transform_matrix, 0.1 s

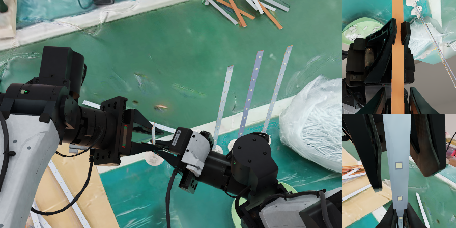R 361 -69 165, 69 72 -6, 70 -65 28, 9. L 344 -64 221, -13 -79 -60, 87 -39 32, 23. Camera 2 4 848, 51 -15 -84, -32 -95 -3
right matrix: -0.162 0.703 0.692 0.361 0.237 -0.653 0.719 -0.069 0.958 0.281 -0.061 0.165; gripper: 0.009
left matrix: 0.482 0.866 -0.134 0.344 0.479 -0.388 -0.787 -0.064 -0.733 0.315 -0.602 0.221; gripper: 0.023

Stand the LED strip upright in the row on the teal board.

right matrix: -0.159 0.710 0.686 0.360 0.236 -0.648 0.724 -0.068 0.959 0.277 -0.065 0.163; gripper: 0.000
left matrix: 0.485 0.865 -0.132 0.346 0.480 -0.389 -0.786 -0.061 -0.731 0.318 -0.604 0.223; gripper: 0.044
